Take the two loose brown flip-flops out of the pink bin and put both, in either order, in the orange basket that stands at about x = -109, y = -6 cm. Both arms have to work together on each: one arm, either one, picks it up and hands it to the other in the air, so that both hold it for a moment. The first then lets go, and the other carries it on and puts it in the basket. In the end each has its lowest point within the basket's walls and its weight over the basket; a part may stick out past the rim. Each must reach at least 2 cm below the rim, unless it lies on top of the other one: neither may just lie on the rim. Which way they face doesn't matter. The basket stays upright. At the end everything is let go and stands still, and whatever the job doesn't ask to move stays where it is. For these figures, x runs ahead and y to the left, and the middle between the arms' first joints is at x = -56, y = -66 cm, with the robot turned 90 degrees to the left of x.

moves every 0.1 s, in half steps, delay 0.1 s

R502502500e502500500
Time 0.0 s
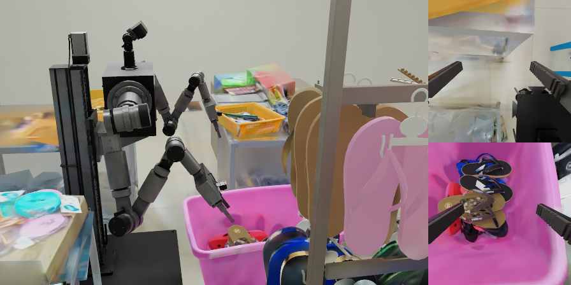C520 R514684579557582506512499401092e434676557 L507682783530595504515500401092e447666783

R506506499498496502500e506500501
R510512501497490504500e514500502
R516518504495486507500e518500500
R522524505495480509500e526500502
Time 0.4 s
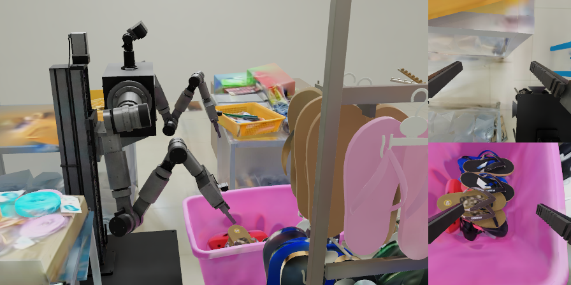C520 R515686580555583508518498402092e435676558 L507682783530595504514500401092e448666783

R525528507495476509500e524500503
R525532511495474509500e525500506
R526536514495470509500e529498506
R530540516496466512500e533498507
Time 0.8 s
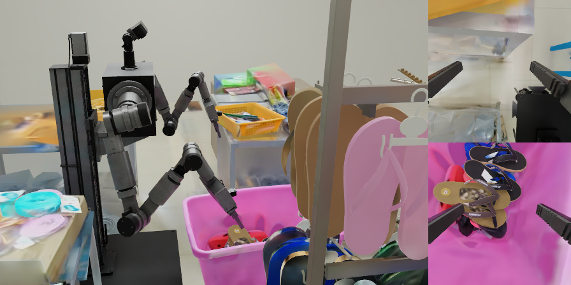C520 R520693582546588514537496407092e441676559 L507682783530595504514500401092e448666783

R530542518496462512500e539496507
R529542522497458510500e539496507
R527542524499458510500e541494508
R525542526501456510500e543492508
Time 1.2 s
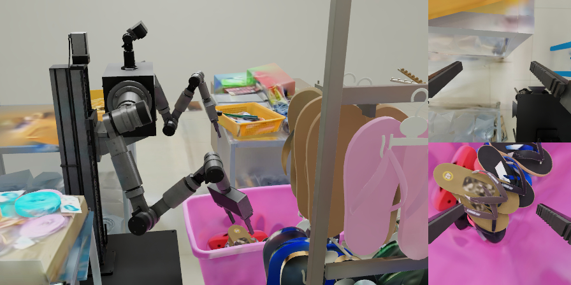C520 R526703587532592524564498423092e448676560 L507682783530595504514500401092e448666783

R523542527503454508500e543490508
R520540529503454506500e541490508
R518538531505454505500e543488508
R516536530508454503500e543486508
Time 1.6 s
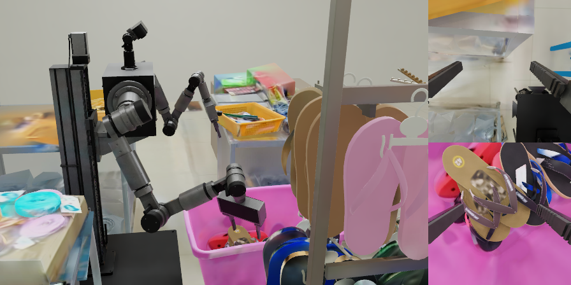C520 R530713594515592535587504451092e458674562 L507682783530595504514500401092e448666783

R512532530508454503500e543486508
R508530529508456503500e543484508
R506526527510458501500e540484505
R505522525512460500500e538482505
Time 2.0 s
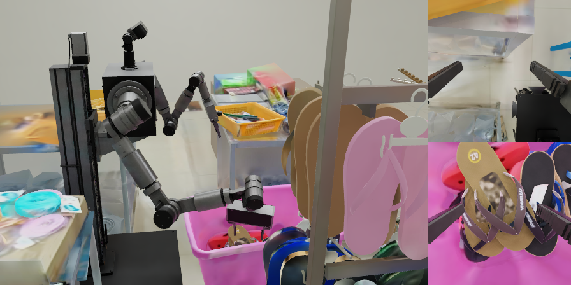C520 R532720601499590544599508485092e466671564 L507682783530595504514500401092e448666783

R501520524512464500500e535484507
R501516522512466500500e533484507
R499514520512470500500e532484504
R498510518510474497500e526486504
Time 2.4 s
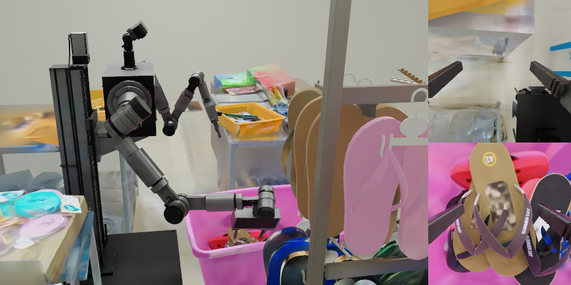C520 R531725607486585551599508514092e473667566 L507682783530595504514500401092e448666783

R498508514508478497500e522486503
R499506510508482499500e520488503
R499504508506486499500e518490502
R499502504504490499500e512492502
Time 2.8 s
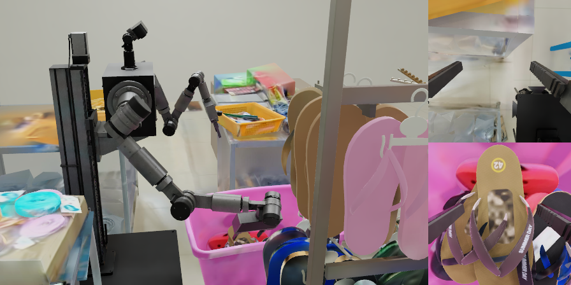C520 R530727610479581554595505530092e478665567 L507682783530595504514500401092e448666783

R500500500502494498500e508494501
Re504496499
hold
R503500496
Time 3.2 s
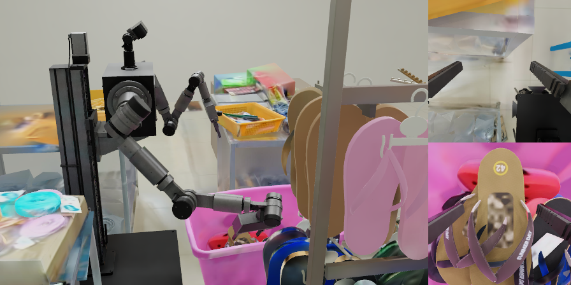C520 R530727611477580555594503534092e479664567 L507682783530595504514500401092e448666783

R503500496
R503500496
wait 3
R499510506
R496520512
R494524511500500498500
R495518509
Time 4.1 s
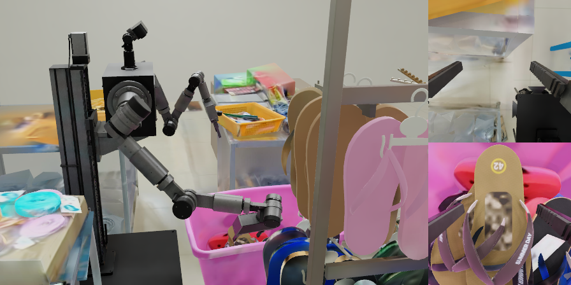C520 R530729613478580555594503534092e478665568 L507682783530595504514500401092e448666783

R494518511
R494520511
R494518511
R496516512
